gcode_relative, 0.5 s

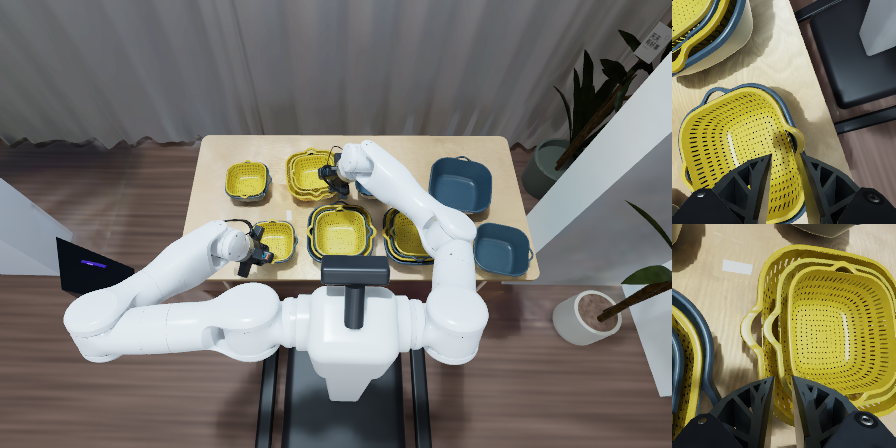R 540 53 115, 22 37 -90, 96 10 28, 12. L 284 254 109, 24 -26 -93, -90 30 -31, 20. Camera -193 31 1240, 46 0 -89, 1 -100 0

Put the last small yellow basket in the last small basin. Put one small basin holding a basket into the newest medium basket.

T1 G91 G1 X1.9 Y25.1 Z3.3 A0.0 B0.1 C0.8 S11.6
T2 G91 G1 X-3.3 Y25.0 Z-2.9 A0.0 B0.1 C0.1 S21.3
